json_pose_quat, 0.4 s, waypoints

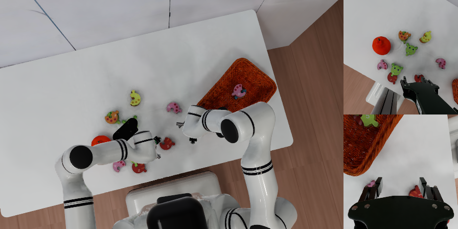R 293 -132 119, -1 -4 -100, -96 29 0, 62. L 269 38 84, 2 0 -100, 50 -87 1, 62. Camera 198 -24 1417, 13 -3 -99, -22 -97 0
{"right": {"position": [0.293, -0.132, 0.119], "rotation": [0.016, 0.594, -0.804, 0.012], "gripper": 0.062}, "left": {"position": [0.269, 0.038, 0.084], "rotation": [0.005, 0.966, 0.257, 0.008], "gripper": 0.062}}

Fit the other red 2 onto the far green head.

{"right": {"position": [0.307, -0.186, 0.138], "rotation": [-0.002, 0.586, -0.810, 0.002], "gripper": 0.063}, "left": {"position": [0.275, -0.014, 0.049], "rotation": [-0.003, 0.966, 0.257, 0.002], "gripper": 0.063}}
